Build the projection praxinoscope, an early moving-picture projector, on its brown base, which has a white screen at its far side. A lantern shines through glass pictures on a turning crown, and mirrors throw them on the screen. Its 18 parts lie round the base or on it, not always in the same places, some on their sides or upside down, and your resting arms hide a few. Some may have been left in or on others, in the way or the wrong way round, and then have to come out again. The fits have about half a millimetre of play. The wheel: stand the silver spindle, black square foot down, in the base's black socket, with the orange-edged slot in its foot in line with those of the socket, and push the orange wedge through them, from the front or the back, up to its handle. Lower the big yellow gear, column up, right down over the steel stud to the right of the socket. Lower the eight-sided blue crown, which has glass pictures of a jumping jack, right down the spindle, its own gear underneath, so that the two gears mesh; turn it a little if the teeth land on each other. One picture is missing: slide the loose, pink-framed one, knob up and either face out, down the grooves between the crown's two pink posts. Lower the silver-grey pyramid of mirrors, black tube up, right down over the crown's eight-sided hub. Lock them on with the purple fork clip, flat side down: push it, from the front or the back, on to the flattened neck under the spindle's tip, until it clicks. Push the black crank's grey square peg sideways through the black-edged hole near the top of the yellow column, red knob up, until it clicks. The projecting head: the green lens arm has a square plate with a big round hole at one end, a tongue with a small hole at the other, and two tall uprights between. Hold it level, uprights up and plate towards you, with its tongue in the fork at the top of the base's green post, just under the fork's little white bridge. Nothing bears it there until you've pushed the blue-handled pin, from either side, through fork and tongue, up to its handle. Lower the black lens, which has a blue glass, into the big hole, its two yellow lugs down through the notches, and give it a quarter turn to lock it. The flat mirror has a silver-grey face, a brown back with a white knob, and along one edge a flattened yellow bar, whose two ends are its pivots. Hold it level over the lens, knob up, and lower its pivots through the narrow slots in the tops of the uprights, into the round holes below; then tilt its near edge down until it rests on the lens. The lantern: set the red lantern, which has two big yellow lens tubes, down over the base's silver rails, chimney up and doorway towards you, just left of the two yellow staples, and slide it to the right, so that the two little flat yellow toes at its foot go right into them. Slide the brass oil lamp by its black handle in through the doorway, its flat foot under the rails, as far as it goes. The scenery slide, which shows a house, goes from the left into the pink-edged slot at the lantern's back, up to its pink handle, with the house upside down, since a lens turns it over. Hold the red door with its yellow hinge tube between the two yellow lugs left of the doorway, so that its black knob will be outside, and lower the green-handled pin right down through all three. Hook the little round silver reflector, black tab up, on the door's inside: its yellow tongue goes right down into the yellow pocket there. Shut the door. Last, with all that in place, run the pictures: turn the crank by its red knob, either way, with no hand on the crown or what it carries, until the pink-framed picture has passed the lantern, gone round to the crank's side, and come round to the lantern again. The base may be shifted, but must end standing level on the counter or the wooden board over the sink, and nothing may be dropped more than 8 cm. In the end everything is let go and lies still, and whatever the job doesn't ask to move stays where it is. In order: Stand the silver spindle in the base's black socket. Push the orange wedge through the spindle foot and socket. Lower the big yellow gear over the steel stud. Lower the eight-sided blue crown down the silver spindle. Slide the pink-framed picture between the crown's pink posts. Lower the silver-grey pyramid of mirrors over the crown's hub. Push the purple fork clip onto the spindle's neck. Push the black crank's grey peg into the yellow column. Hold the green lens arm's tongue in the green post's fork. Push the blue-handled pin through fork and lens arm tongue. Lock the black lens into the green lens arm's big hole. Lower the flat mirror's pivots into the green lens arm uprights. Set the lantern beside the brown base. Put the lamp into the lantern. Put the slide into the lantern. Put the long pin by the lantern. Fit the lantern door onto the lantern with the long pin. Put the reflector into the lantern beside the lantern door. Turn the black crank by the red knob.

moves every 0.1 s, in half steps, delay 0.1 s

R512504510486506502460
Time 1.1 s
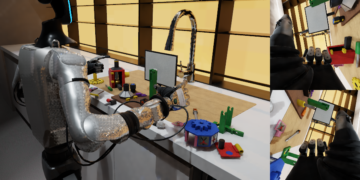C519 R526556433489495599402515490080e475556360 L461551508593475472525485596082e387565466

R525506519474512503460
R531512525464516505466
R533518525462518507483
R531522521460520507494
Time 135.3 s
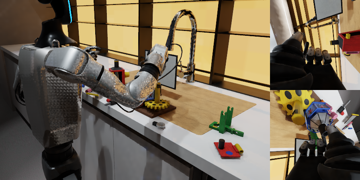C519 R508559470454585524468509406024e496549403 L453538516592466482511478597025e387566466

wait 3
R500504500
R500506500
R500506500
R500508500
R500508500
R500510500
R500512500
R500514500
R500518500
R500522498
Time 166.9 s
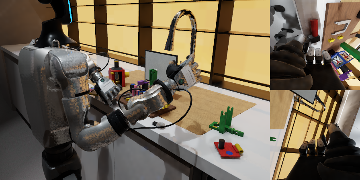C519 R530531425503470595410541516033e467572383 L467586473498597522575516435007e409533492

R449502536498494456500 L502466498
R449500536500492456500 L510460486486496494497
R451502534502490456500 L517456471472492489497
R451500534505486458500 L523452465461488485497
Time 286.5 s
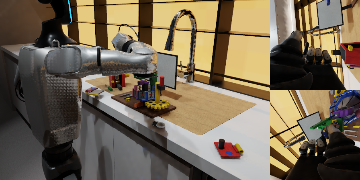C519 R504545475555580522514517402027e503525401 L457538512588464469524478594031e387562469

L483502517502482504500
L485502517502484504500
L484502515500484504500
L484502515500486504500
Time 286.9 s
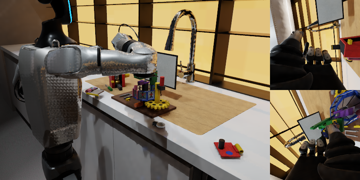C519 R504545475556580522514517402027e503525401 L455538514590464476517478596031e386563469

L486504512502488504500
L490504510502492504500
L492504506502494504500
L494504504502494504500
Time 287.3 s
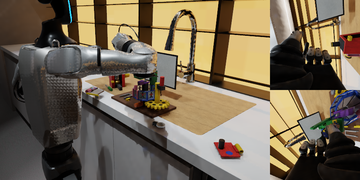C519 R504545475556580522513517402027e503525401 L454537515591464480513478597031e386563468

L494506504502496504500
L496504502
L496506502
L496504502
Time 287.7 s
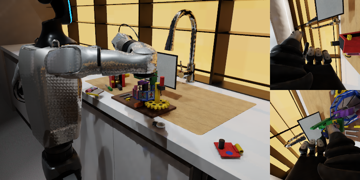C519 R504545475556580522513517402027e503525401 L453538516592465481512478597031e386563468

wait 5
R500502500
R500502500
R502504500
R502506500
R500506500
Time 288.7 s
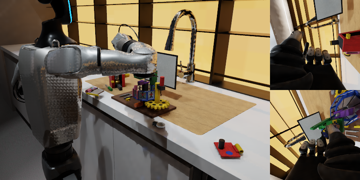C519 R505545475556580522514517402027e503525401 L453538516592466481511478597031e385563468

R500506500
R500508500
R500510500
R502510500
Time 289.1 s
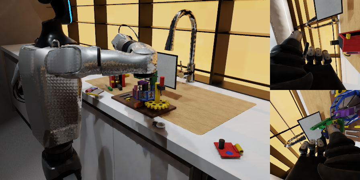C519 R505546476556580522513517402027e503525402 L453538516592466481511478597031e385563468

R502508500
R502510500
R500514500
R500500500
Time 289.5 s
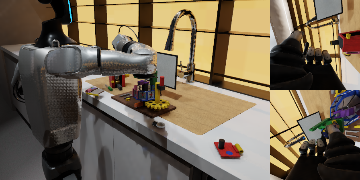C519 R505546476556579523514518403027e503526401 L453538516592466481511478597032e385563468

R500500500500500500490
R498502498
hold
R498496498
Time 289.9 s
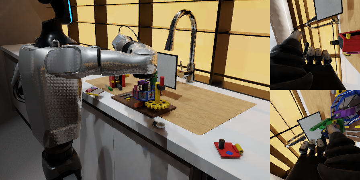C519 R505546476557579523513518403027e503526402 L453538516592466481511478597032e385563468

R500490498
R500492498
R498494498
R498494498
R498494498
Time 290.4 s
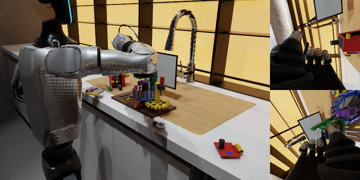C519 R505545476557579522513518402027e503525401 L453538516592466481511478597032e385563468

R498496500
R498496500
hold
hold
hold
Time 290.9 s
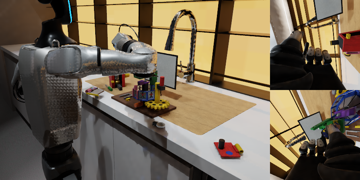C519 R505545476556580522513518402027e503525401 L453538516592466481511478597032e385563468

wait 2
R498502500496500502490
R496504500494500504490
R498506500494500504490
R500504502
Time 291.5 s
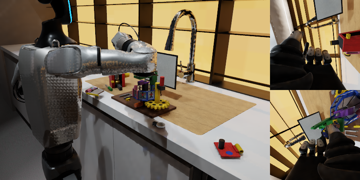C519 R504545475555581521514516402027e503525402 L453538516592466481511478597032e385563468

R500504502
hold
hold
R500502502500502500490
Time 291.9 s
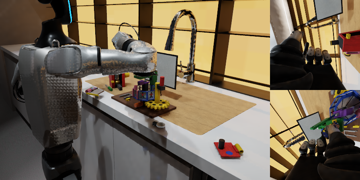C519 R504545476555581520513515402027e503525402 L453538516592466481511478597032e385563468

hold
hold
hold
hold
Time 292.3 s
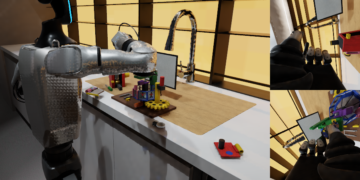C519 R504545476554581520513515402027e503525402 L453538516592466481511478597032e385563468

hold
R502500500
hold
hold
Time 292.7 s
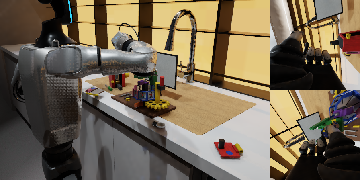C519 R504545476555581520512515402027e503525402 L453538516592466481511478597032e385563468

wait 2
R502500500
R502502498
R500504500
R500504500
R500506500
R500506498
R500508498
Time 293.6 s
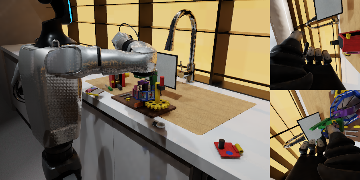C519 R505545476555581520513515402027e503525402 L453538516592466481511478597032e385563468

R498508498
R500510498
R500510498
R500512498
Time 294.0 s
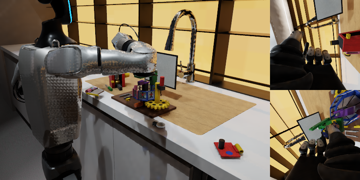C519 R505545476556581520513516402027e503525402 L453538516592466481511478597032e385563468

R500514498
R500518498
R500500500500500500490
hold
